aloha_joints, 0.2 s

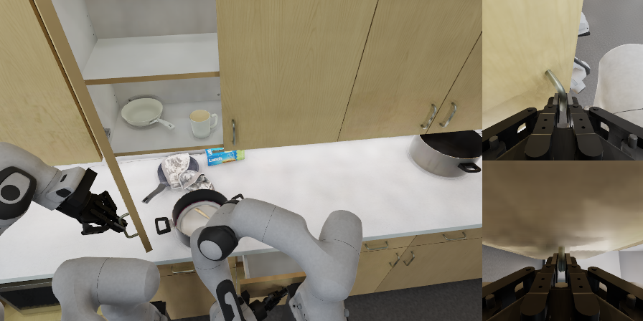R joints 59 85 17 -112 -52 86 69, 105 -225 -116, 44 -90 -1, 0 -1 100, 8. L joints -9 -83 31 -158 -9 73 47, 123 272 447, -12 -63 -77, -98 18 0, 8. Camera -373 10 1149, 70 -9 -71, -13 -99 0
[-0.158, -1.445, 0.546, -2.761, -0.158, 1.272, 0.828, 0.10, 1.030, 1.483, 0.301, -1.962, -0.910, 1.508, 1.203, 0.10]

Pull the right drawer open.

[-0.158, -1.445, 0.546, -2.761, -0.158, 1.272, 0.828, 0.00, 1.028, 1.485, 0.302, -1.963, -0.920, 1.503, 1.205, 0.36]
